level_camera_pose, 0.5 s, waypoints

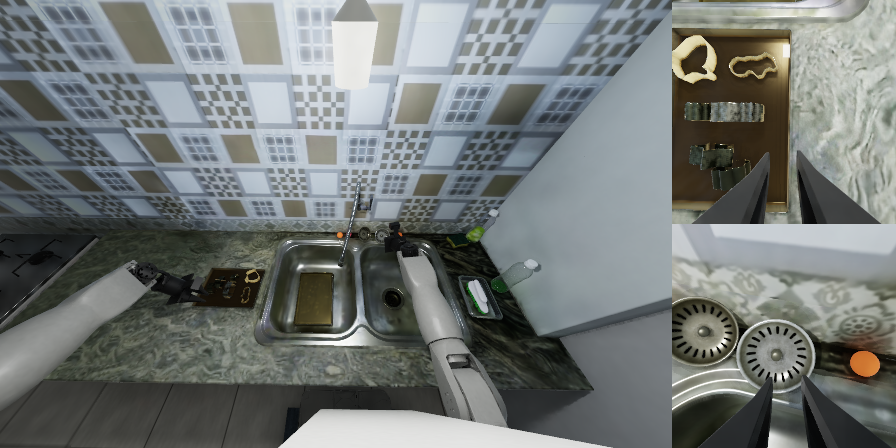R 264 753 588, -16 56 81, 98 -1 19, 24. L -497 713 275, 46 89 0, -1 1 -100, 23. Base. Camera 805, 0 74 67, 100 0 0
R566688397484556581598499519024 L376678319546589500499501400023 B500500500

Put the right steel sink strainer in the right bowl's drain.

R562691403486556581599501517026 L376678319546589500499501400024
